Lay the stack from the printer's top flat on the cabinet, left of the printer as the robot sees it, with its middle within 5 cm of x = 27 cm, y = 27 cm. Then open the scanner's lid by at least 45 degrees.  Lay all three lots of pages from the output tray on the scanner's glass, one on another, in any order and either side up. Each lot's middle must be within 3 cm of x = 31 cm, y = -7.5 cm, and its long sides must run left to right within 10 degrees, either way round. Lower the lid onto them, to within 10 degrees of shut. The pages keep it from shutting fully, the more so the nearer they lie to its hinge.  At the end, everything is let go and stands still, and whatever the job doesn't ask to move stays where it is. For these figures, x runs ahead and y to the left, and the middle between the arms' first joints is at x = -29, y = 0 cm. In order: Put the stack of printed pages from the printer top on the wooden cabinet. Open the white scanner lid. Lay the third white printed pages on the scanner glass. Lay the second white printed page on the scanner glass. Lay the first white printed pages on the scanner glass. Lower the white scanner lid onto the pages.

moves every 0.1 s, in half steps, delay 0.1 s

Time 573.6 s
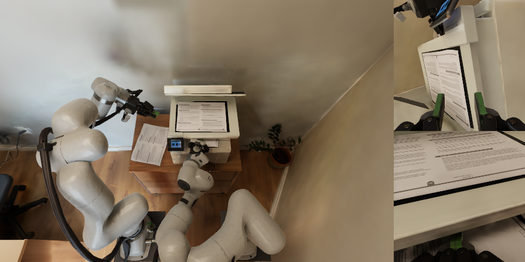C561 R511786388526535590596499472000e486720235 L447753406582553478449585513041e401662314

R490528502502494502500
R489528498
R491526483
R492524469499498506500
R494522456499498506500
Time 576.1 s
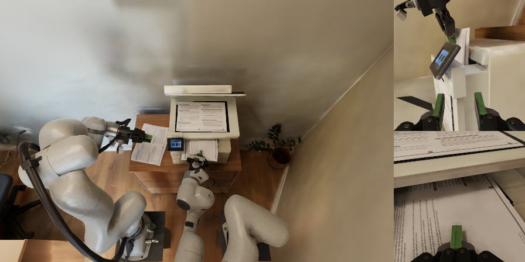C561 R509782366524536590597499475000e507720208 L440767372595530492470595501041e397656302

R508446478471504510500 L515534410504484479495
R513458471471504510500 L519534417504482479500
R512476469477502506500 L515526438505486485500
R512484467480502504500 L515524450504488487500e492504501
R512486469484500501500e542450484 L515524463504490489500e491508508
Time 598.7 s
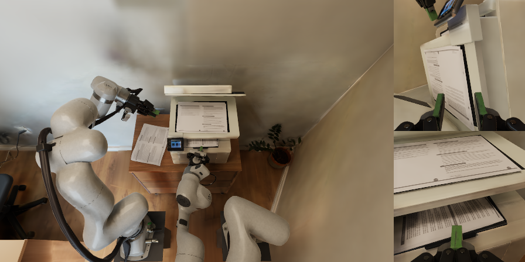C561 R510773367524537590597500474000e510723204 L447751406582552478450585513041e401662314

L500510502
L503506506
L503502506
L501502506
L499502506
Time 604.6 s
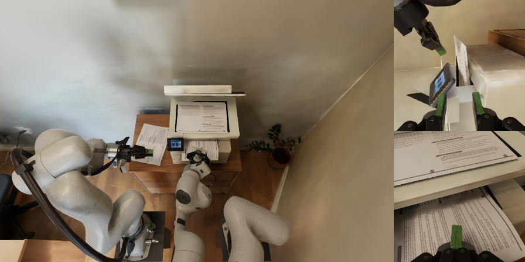C561 R510771363524550583596502472000e511704206 L443774357599516503484599497036e393658300

R501486484489500498500e532508474 L512524465507490495500e495506505
R499488484491500498500 L511522470505492495500
R497488486494500499500 L513518473506494497500
R498488488 L513516473506496497500
R498486490496498499500 L512516475506496499500
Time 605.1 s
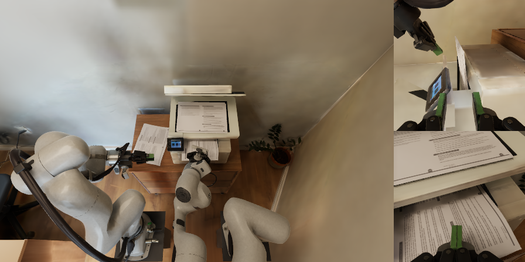C561 R511769361524555580596501471000e515702204 L444777353599511507489599497036e391659301

R499486492 L512516475506494499500
R499490492e518528478 L508514480506496499500
R497496493e515530481 L507510482506496501500
R497496493 L506508487506498501500
R495496493 L506506489507498503500
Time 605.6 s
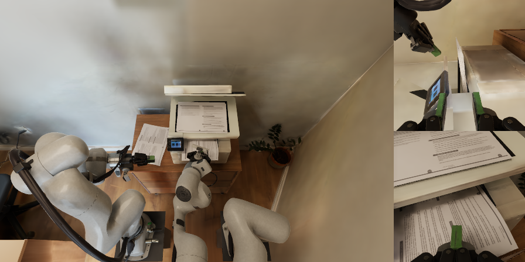C561 R511768361524556579596500471000e516702203 L445778351599509508491600497036e389660302

R495494495 L506506489507498503500
R495494497 L506506489507498503500
R496494499 L504506489
R498496500 L502502491
L501500496
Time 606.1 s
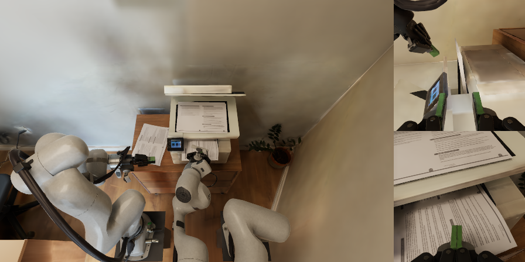C561 R510767360524556580596500472000e518705201 L446779350599510509490600499036e389660302

hold
R498504502
R498506500
R498506500
R498506500
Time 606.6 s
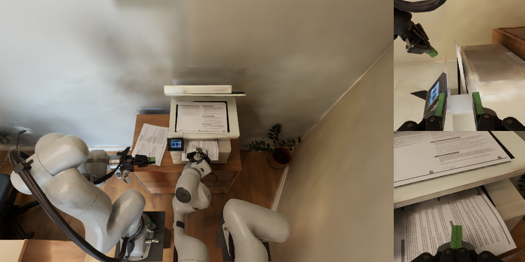C561 R511767360524555580596500472000e518706201 L446779350599510510490599500036e390660302

R498506500
R498506500
R500504500
R500504502
hold
hold
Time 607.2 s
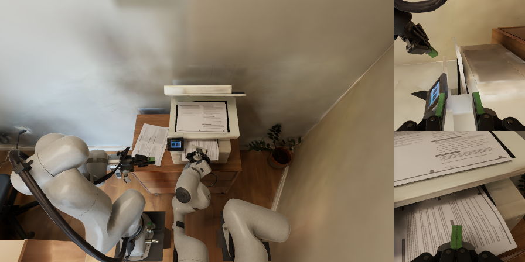C561 R510767360524555580596500472000e518706201 L446779349599510509489599500036e390659301

hold
hold
hold
hold
hold
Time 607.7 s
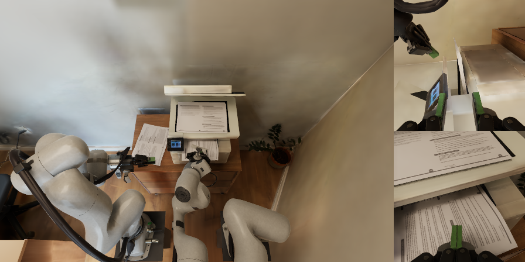C561 R510768360524556579596500471000e517704202 L446779349599510509489599500036e390659301

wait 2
R509470504494496501500
R520442510488492502500
R531420512480488504500
R529444505482492503500
R532450498478490504500 L529504501500498498500
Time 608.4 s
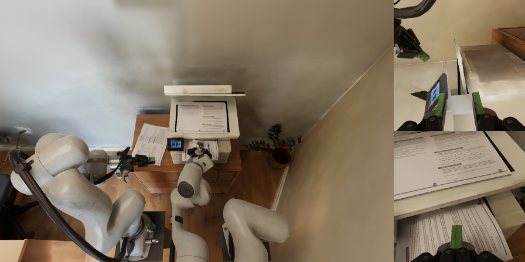C561 R513757364520559578597501475000e518699204 L446779349599510509490599500036e391659302

R531450492476488502500 L557508499499496496500
R533434494474486503500e544450498 L582512495499494494500
R527454491478488502500e535472493 L568510491
R523452494480486500500 L571512491505496495500
R520444498479484498500 L574514494507496495500
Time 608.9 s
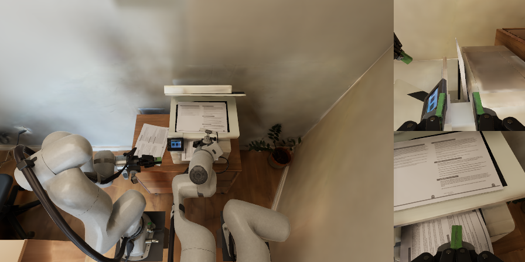C561 R518746366513568572598501482000e522688206 L457779349599509512492600496036e393660304

R517428503478482500500 L584516494507494495500
R510416510478476500500 L594516492507494493500
R505412515480472500500 L598516492507494493500
R504414520479470498500 L598516492507494493500
R501418524479468498500 L597516494507494493500
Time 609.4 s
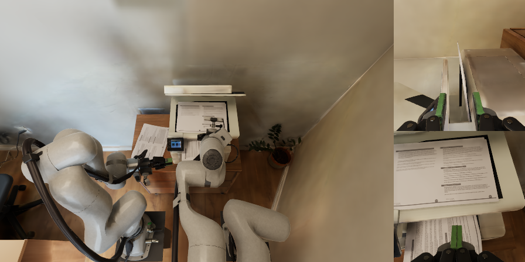C561 R521728369501575566600500498000e525679210 L475782349598505517495600496036e395662310

R499418529479468498500 L597516494509494492500
R498418531479468498500 L595516496509494492500e504540554
R496446521481478497500 L569512497507496495500e502534542
R496474511485486497500 L571512497507490495500
R498498500489494496500 L577510500507486497500
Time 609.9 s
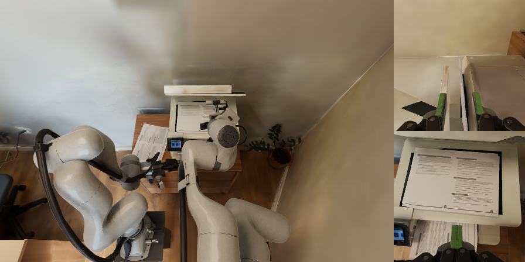C561 R520715375491579560599501513000e527671216 L489784348598502520498600497036e396667317

R499508492491496496500 L571510497507486497500
R502508487491498496500 L576508494506476497500
R502506487493498495500 L578508493506464499500
R502502489495500497500 L582506493504458499500
R501500494 L577504487504458499500
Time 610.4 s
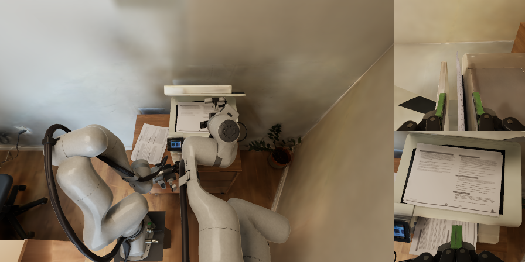C561 R520716374492581557599499515000e528669218 L502785347593502537499600497036e398672323

R501500494 L562500492506466499500
R499500496 L549496501506468499500
L540496507506470499500
L536494507506472497500
L534492506506476497500
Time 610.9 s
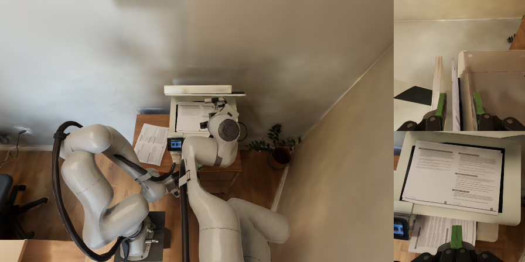C561 R520716374492582557599499515000e528669218 L512787345583504555498600496036e398681331

L528492507506480497500
L524490510506472499500
L523490514504464499500
L520490510504468499500
L516492509502464500500e479608539
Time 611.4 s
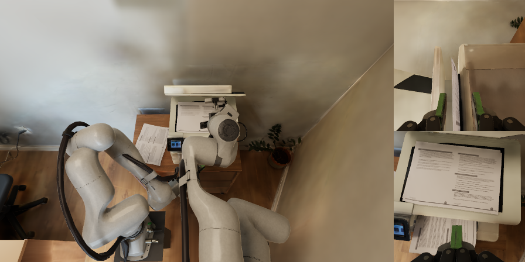C561 R520715374492582557599500514000e528669218 L515786346574504567499600495036e398691336

L511492514502456500500e473632538
L506490519500450500500
L505494517498446500500
L507496513498460500500e484650523
L508500511500474502500e482612514
